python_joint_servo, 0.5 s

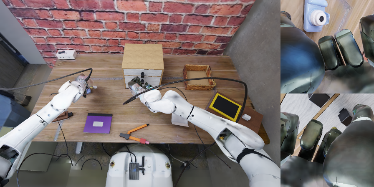R joints -7 -32 -70 -99 -110 31 25, 655 -5 135, 71 -35 -60, -28 -94 21, 47, tips 40 -134 242, 40 -192 243, 32 -140 150, 53 -143 143, 67 -149 120. L joints 22 57 51 -96 61 9 -44, 626 365 81, 2 41 -91, 100 -6 0, 74, tips -15 126 242, -16 215 239, 4 149 142, 22 154 133, 41 162 118. Camera 148 3 833, 52 0 -85, 1 -100 0
right.servo_j([-0.116, -0.559, -1.217, -1.729, -1.925, 0.547, 0.436])
right.gripper.move(0.047)
right.move_thumb(0.040, -0.134, 0.242)
right.move_index(0.040, -0.192, 0.243)
right.move_middle(0.032, -0.140, 0.150)
right.move_ring(0.053, -0.143, 0.143)
right.move_little(0.067, -0.149, 0.120)
left.servo_j([0.377, 1.002, 0.892, -1.682, 1.066, 0.163, -0.769])
left.gripper.move(0.074)
left.move_thumb(-0.015, 0.126, 0.242)
left.move_index(-0.016, 0.215, 0.239)
left.move_middle(0.004, 0.149, 0.142)
left.move_ring(0.022, 0.154, 0.133)
left.move_little(0.041, 0.162, 0.118)

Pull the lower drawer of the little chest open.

right.servo_j([-0.109, -0.539, -1.230, -1.657, -1.955, 0.516, 0.383])
right.gripper.move(0.046)
right.move_thumb(0.040, -0.133, 0.242)
